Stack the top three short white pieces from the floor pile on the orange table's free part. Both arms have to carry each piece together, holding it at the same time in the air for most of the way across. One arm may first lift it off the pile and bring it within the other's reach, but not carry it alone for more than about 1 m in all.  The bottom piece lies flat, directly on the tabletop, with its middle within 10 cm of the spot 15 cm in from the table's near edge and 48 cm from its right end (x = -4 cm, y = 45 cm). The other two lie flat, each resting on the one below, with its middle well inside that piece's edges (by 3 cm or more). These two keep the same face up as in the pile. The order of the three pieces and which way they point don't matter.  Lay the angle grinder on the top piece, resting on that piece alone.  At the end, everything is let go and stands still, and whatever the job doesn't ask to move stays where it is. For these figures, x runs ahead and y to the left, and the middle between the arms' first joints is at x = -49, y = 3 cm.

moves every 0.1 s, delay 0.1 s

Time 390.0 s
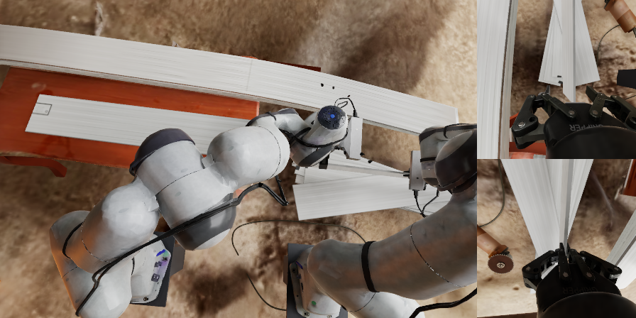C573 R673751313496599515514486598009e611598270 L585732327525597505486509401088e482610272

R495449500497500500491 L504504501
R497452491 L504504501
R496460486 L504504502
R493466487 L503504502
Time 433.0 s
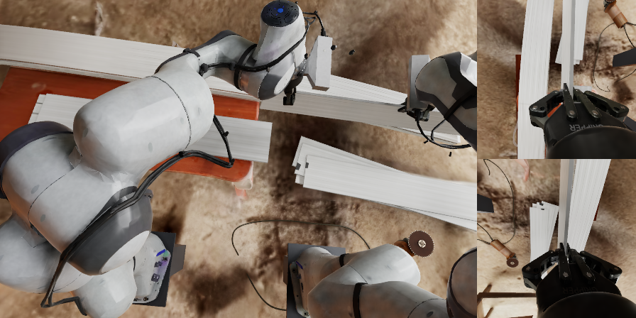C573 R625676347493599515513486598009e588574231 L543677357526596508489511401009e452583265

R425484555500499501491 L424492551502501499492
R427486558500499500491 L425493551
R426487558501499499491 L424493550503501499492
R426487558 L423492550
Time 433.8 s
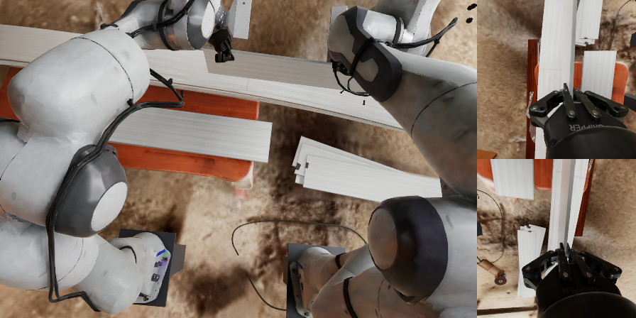C573 R578670378493598519511482598008e570576250 L495673389527595513490516402009e440582271

R416492534501501499491 L414497531502503500492
R414493529 L413499527503503500492
R413495521502501500491 L412500519503503500492
R412495515502500500491 L411501513504503499492
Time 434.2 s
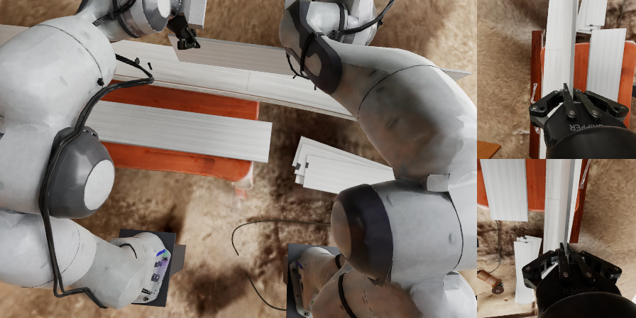C573 R550669388493597522511479597008e560579256 L468672398527595515490518402009e434582273

R410496506503500499491 L409502504504502499492
R409496499503500499491 L407503496504502499492
R409497490503500498491 L407504485504501499492
R410497484503499498491 L408504477504501499492
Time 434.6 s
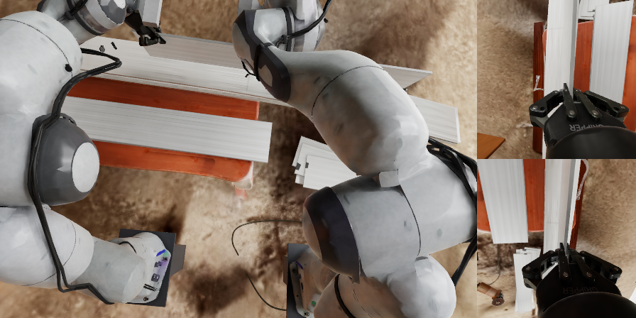C573 R522670390493597525513476596008e552582259 L440672402528594518489522403009e428582274

R411497478504499498491 L409503468504501499492
R413497475504499498491 L411503463505501499492
R414498472504499498491 L412503460505500499492
R415498472504499498491 L412503459505500499492
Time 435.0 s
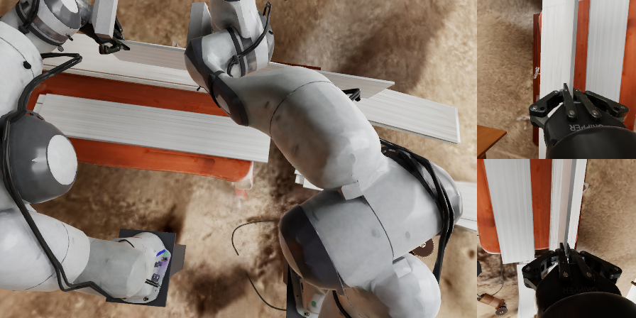C573 R492671383493596528513472595008e543584257 L411674396528593521489526404009e421580271

R415499473504499498491 L413504459505500499492
R415500474504500498491 L412505461505501500492
R415504476504500497491 L412508463505501500492
R415507478504500497491e463527506 L412511466505501500492
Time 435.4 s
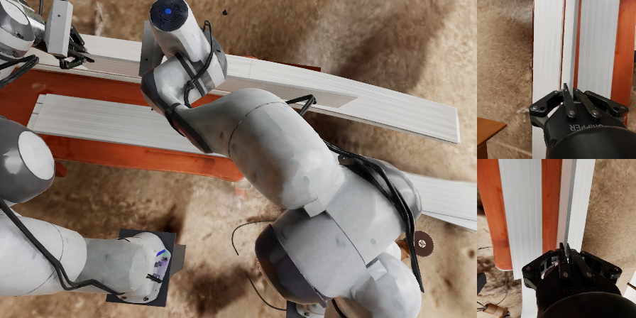C573 R464673372493595532512469594008e534588255 L383676386529592525489530405009e415579268

R415513481504500497491e459534508 L412518469505501500492
R416518483504501496491 L413525472504501499492
R424522488504501496491 L421529479504502499492
R429523492505502496491 L427531484503502499492
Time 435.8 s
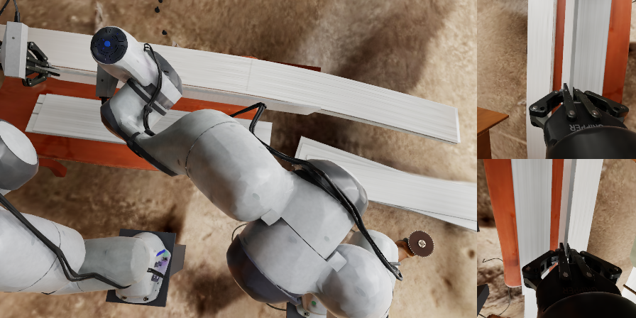C573 R437677363492593535511466593008e523596255 L355680375529591531490535407009e409580269

R442522497504502496491 L440528491502503500492
R452518501504502497491 L450526495502503500492
R467512505503501497491 L465519499
R478506507503501497491 L476515500
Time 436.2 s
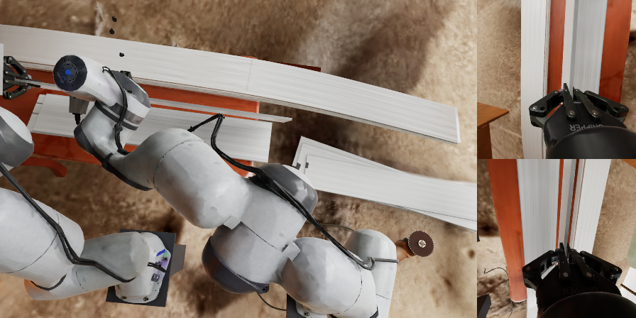C573 R418686359494592538511462592008e512607256 L336687371529590534490538408009e402585275

R489500508502501497491 L487509501
R496495508 L494506501
R501493508 L499503500
R503492508 L501503500
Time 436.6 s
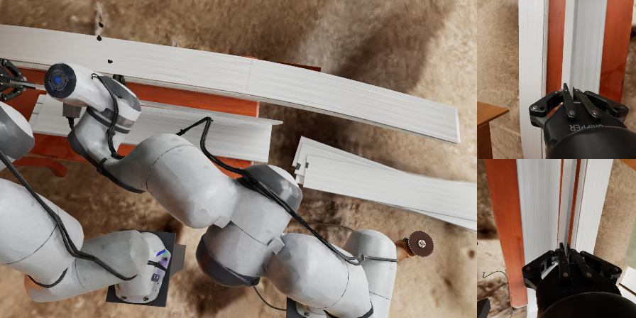C573 R413688359494592540511461591008e509613257 L331690371529590534490538408009e399587278

R504492508 L502504500
R504493507 L501504499
R504493507 L501504499
R503494507 L501504499
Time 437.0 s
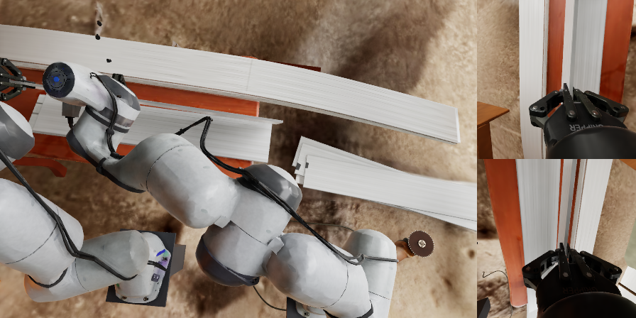C573 R413688359495592540511461591008e509613257 L332689372529589534490538408009e399588278

R503496507 L501505499
R502496507 L500505498
R502496507 L500505498
R502496507 L500505498
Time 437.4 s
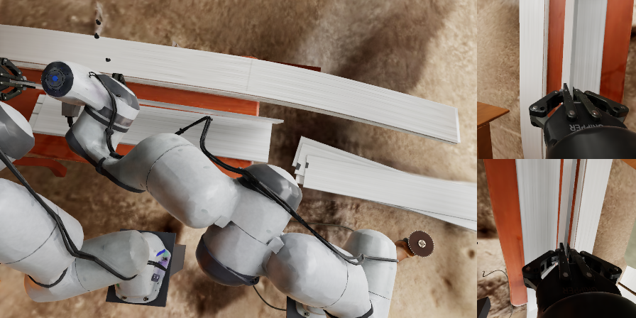C573 R414687359495592540511461591008e509613257 L332689372529589534490538408009e399588278

R502496507 L500504499
R502496507 L500503499
R502496507 L500503499
R502506509 L500514499
R502517511 L501524499
R502523510 L500529499
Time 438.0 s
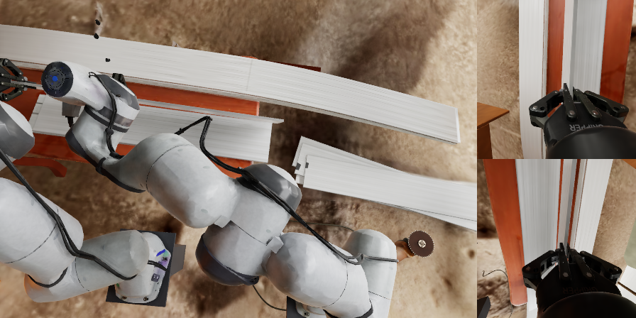C573 R414688359496592540511461591008e509614257 L332691372530589534489538408009e399588279

R501526510 L499529499
R500522508 L498522498
R499517507 L498516498
R500510505500500501531 L498508498
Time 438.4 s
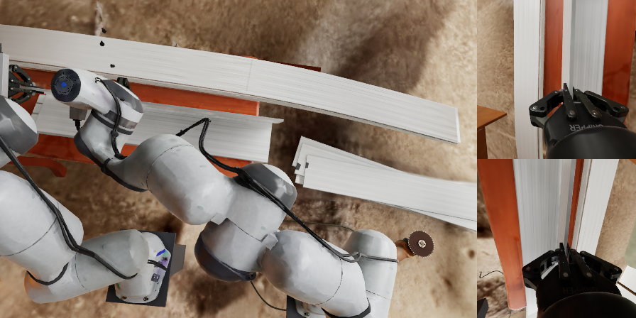C573 R414695360497592540510461591008e507617258 L332699372531589533489538408009e398591282

R500504504500500501531e498503499 L499503498
R500501504500500501531e498502498
R502503503500500501522 L499499499
R504507500499500500511 L498498499
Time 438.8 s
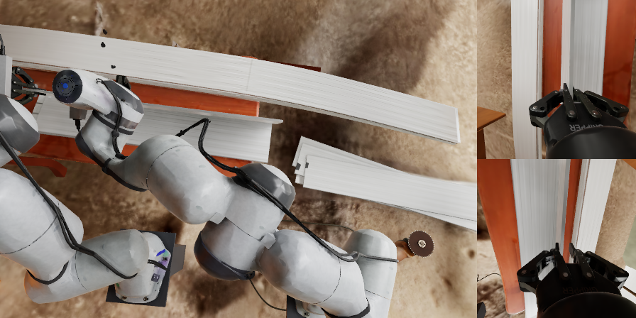C573 R413695362496591541511459591034e507618259 L332701372531589532488537408009e397592283

R504511498 L498497499
R505512497 L498497498
R506512498 L498497498
R506512498 L498497498
R506512498 L498497498
R506512498 L498497498
R506512498 L498497499
